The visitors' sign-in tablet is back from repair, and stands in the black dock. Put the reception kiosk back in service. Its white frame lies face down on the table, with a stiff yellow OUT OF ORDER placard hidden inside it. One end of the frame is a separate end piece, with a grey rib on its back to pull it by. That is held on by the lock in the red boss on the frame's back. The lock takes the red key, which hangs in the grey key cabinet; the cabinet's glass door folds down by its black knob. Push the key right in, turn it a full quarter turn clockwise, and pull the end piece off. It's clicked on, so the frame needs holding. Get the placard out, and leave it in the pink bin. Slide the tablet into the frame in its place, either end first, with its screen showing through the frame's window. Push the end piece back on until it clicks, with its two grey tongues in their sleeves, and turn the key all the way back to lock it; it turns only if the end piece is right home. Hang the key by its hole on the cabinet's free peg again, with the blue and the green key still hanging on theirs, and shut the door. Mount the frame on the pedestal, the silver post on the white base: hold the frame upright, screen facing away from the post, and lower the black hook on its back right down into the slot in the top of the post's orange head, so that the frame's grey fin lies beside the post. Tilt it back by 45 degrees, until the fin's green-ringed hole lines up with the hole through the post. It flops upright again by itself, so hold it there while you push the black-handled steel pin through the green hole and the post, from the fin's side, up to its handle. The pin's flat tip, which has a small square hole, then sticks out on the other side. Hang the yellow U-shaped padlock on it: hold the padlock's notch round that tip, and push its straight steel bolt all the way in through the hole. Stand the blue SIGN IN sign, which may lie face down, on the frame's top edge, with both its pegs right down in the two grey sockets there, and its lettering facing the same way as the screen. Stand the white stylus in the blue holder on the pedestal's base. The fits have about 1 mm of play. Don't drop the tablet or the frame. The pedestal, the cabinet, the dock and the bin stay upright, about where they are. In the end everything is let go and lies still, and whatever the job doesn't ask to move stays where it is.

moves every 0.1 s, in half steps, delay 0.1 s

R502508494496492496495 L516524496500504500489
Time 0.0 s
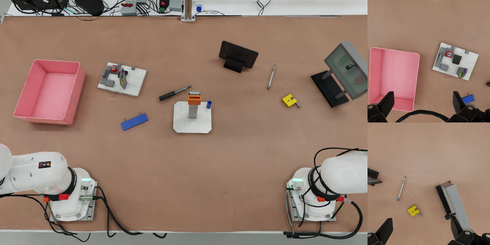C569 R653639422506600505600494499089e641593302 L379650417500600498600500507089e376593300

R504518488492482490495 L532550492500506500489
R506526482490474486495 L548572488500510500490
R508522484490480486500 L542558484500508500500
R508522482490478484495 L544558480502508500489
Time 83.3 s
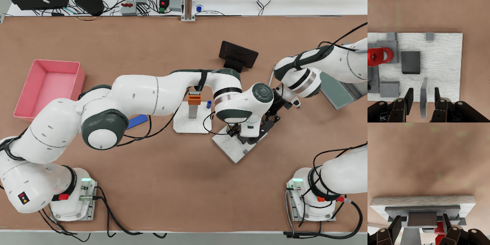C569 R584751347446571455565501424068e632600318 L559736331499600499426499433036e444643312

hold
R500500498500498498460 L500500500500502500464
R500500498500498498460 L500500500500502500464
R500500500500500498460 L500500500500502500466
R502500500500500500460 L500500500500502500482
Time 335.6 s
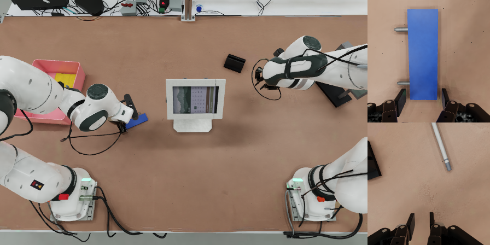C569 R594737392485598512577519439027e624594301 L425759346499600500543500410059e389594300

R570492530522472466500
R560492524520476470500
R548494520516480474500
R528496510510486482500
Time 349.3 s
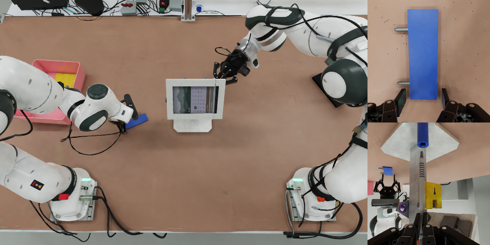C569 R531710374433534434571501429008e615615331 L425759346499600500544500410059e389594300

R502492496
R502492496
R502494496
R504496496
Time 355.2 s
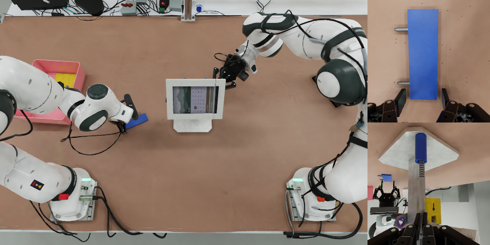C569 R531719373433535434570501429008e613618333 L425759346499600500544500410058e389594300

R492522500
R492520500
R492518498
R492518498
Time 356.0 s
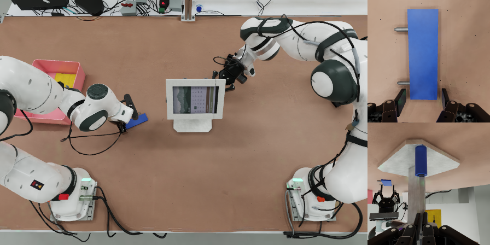C569 R531725373433535434570501429008e612621335 L425759346499600500544500410058e389594300

R492502498
R492500498
R494500498
R496500498
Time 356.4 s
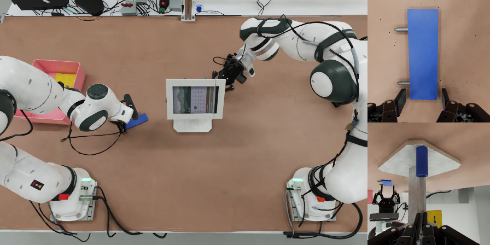C569 R531725373433535434570501429008e612621335 L425759346499600500544500410058e389594300

R496500498
R496500498500500498519
R496500498500500498519
R496500498500500498519
R500500500500500498509
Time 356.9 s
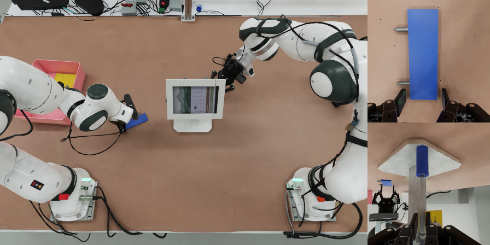C569 R530725372434535434571501430027e611621335 L425759346499600500544500410058e389594300

R504500502
R508500504
R508500504
R508500504
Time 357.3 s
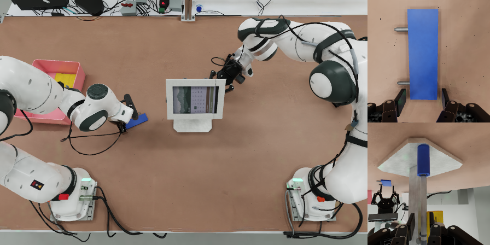C569 R529725372434535434571501430027e611621335 L425759346499600500544500410058e389594300

R508500502
R506500502
R504500500
R502500498
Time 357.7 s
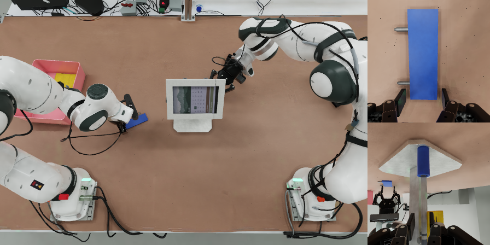C569 R530725373433536434570501429027e612621335 L425759346499600500544500410058e389594300

R502500496
R520490514
R540480534
R556470550
R568462560
R566456558502496498500 L500500500500500500460
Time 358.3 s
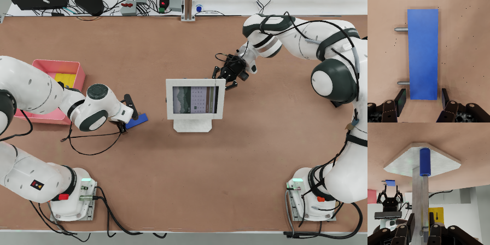C569 R534722378432535436569501428027e613621336 L425759346499600500544500410058e389594300

R558454552506494498500 L500500500500500500460
R530440536514494496500 L500500500500500500460
R504424518520492492500 L500500500500500500460
R488410504524492490500 L500500500500500500460
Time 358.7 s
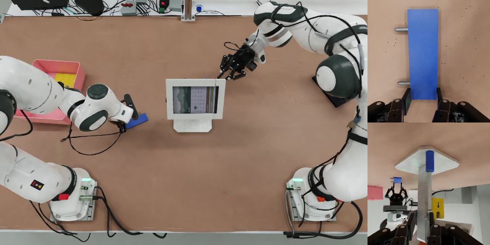C569 R541715388431537438568504427027e617620336 L425759346499600500544500410042e389594300

R480398492528492488500 L500496500500500500460
R476396488532494488500 L500490500
R476400486534496488500 L500486500
R490432484526498490500 L500486500
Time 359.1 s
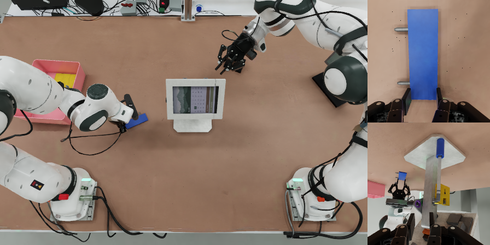C569 R535699390434546441570512430027e617613330 L425758346499600500544500410042e389594299

R484424474528498490500 L500460502
R476412468534498488500 L498438500
R460396458538500488500 L508404496494498492490
R448380446542500486500 L518380492490496486490
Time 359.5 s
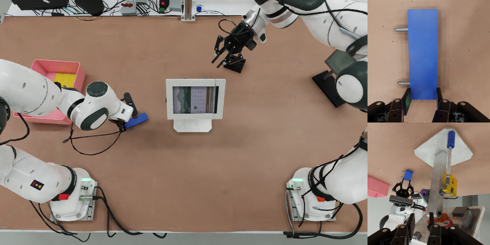C569 R531689389435554447571518431027e618607322 L425754345499600498544499410042e387593294

R442376432542498488500 L532358484484492478490
R442382422540498488500 L544348480480490472490
R440392416538498490500 L550344478476488468490
R438404416536500490500 L552346480474486466490
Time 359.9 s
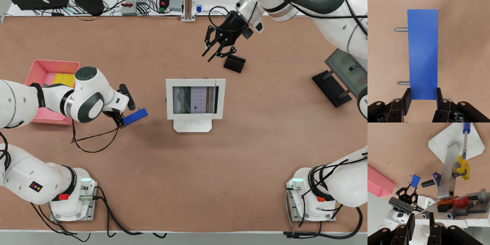C569 R517668381438567460572529437027e620598307 L431733341511599487548483414042e376590274

R438412414534500490500 L552350482474486466490
R436416412534500490500 L552352484472484466490
R436418410532500490500 L552354486472484466490
R434420410532500492500 L554354486470484466490
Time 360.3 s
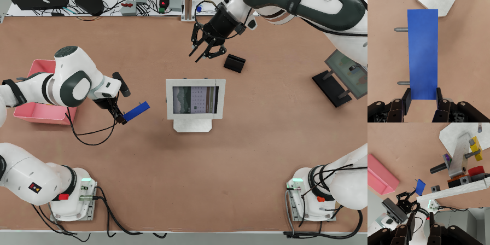C569 R505653369440574470573535441027e622593296 L438711336528592474550463422042e366592262

R432420410532500492500 L552354488470484466490
R430420412532500492500 L552354490470482468490
R428418414530500494500 L552354492470480468490
R426416416530498494500 L552354492468480470490
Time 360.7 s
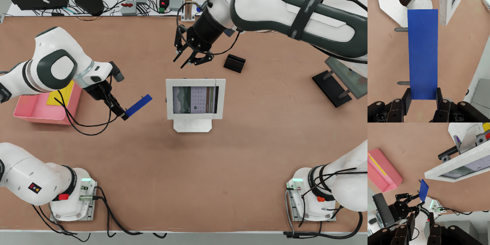C569 R492642354443580480574540446027e623592290 L446689332546581463546443432042e361594257

R424416418530498494500 L550354492468480470490e486504492
R422416418530500494500 L550354492468480470490e488504494
R444438446522500496500 L542370498470480474490
R466464474516500498500 L534386502474480478490
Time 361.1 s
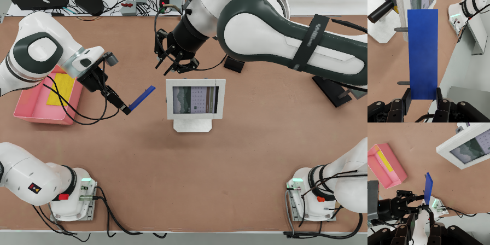C569 R482632342445583489576544451027e622591287 L454670327559568456540428444042e359595254

R486486504510500500500 L526402508476482482490
R494500520508500500500 L518430512482486488490
R496502518508500498500 L516440514484486490490
R496502516508500498500 L514448514484488492490
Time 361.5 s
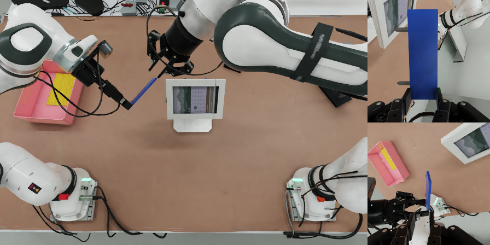C569 R480628339445583491575545452027e621592286 L458657325567557453535419453042e357596252

R494498510506500500500 L514450514486488492490
R494496504 L512456516486488494490
R496496500 L510460518488490494490
L508466518490490496490
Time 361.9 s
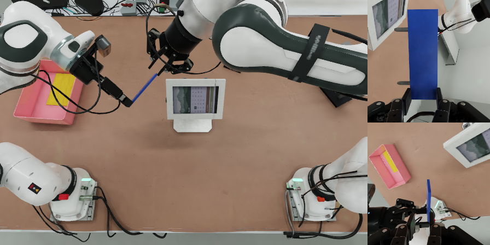C569 R480628341445583493575546453027e621592286 L461650323571551452533415458042e356596252

R498500496 L506470520490490496490
R498500496 L506472520490490496490
L506472520490490496490
L506474518490492496490
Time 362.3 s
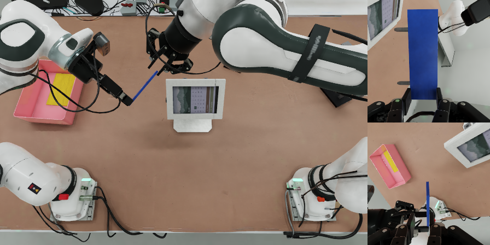C569 R479628341445583493575546453027e621592286 L462647323573548452531413461042e356596251

L504480520492492498490
L502484522492492500490
L500488524494492502490
L500490524494492502490
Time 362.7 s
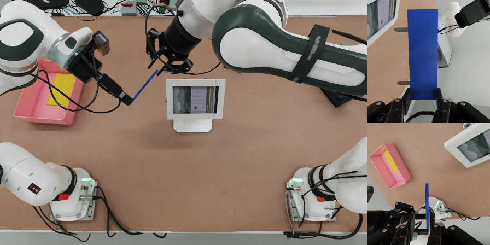C569 R479628341445583493575546454027e621592286 L462645322574547452530413462042e355597251

L500490524494492500490
L500492524494492500490
L500494522496494500490
L502498518
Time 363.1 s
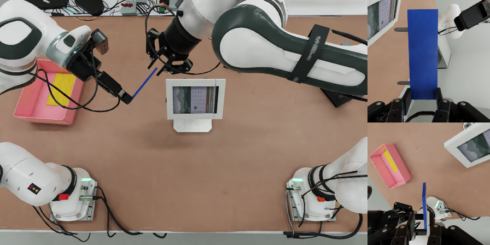C569 R479628341445583493575546453027e621592286 L462644324575545452531412464042e355597251

L506500512
L506504510
L506506506
L504506506
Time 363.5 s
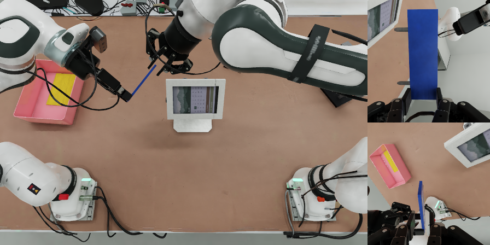C569 R479628341445583493575546453027e621592286 L462643325576545453531412465042e355597251

L504506506
L502506504
L502504504
hold
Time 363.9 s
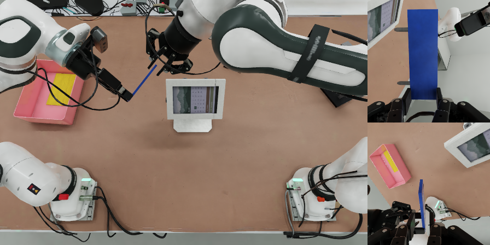C569 R479628341445583493575546454027e621592286 L462644325576545453532412465042e355596252

hold
hold
hold
hold
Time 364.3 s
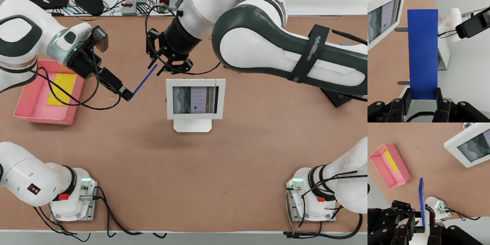C569 R479628341445583493575546453027e620592287 L462644326576546453532412465042e355596253

hold
R486520500
R472534500
R464544500
R466548498
R472542498
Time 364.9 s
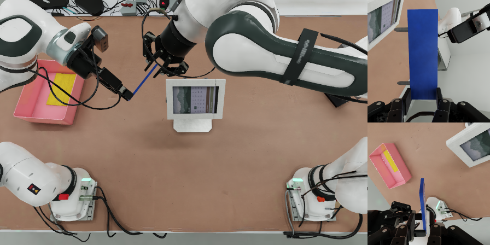C569 R476632341445583493575546453027e619592288 L462644326576546453531412465042e355596253

R480534498
R486524500
R492518500
R494516498
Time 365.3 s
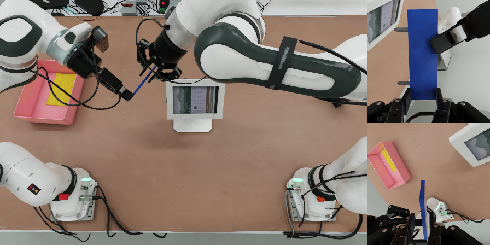C569 R472637341445583493575546453027e616594289 L463644325576546453531412465042e355596253

R494516498
R494518498
R494518498
R498514500
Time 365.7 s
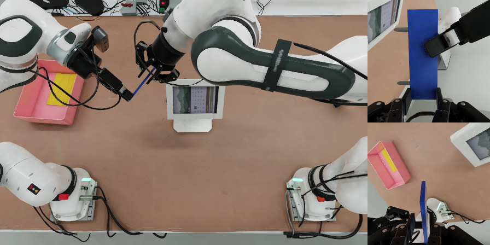C569 R470639340445583493575546453027e615594290 L463644325575546453531412465042e355596253

R500510500
R502506500
R504504500
R504504498
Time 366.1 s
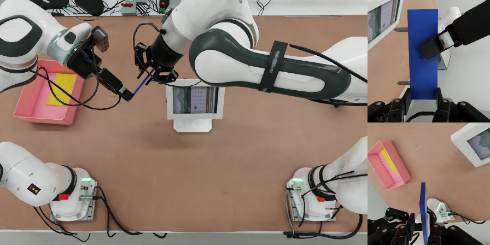C569 R470640340445583493575546453027e614594290 L463644325575546453531412465042e355596253

R504504498
R504504498
R504502498
R504502500
R504500500
R504498500
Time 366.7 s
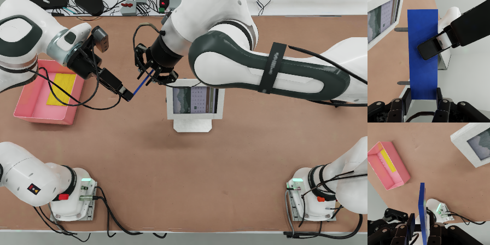C569 R470641340445583493575546453027e614594290 L462644325576546453531412465042e355596253

R504498500
R504498500
R504498500
R504498500
R504498500
R504498500
R504498500
R504498500
R504498500
R504498500
R504500500
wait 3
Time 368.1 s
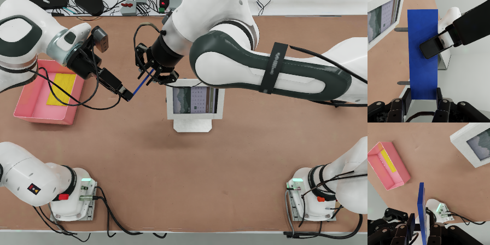C569 R470641340445583494575546453027e614594290 L462644325576546453531412465042e355596253

hold
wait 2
R500498500500500498474
R500498500500500498474
R500498500500500498474
